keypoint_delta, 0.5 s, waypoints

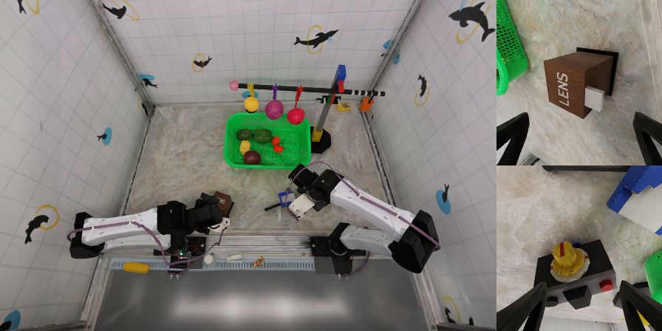R 213 837 341, 13 94 31, -65 -15 74, 60. L -165 822 286, 22 82 53, -31 58 -76, 88. Camera 945, -3 87 50, 100 4 0

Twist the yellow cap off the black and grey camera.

R502510488529487506501512478 L500500500501497503499503497
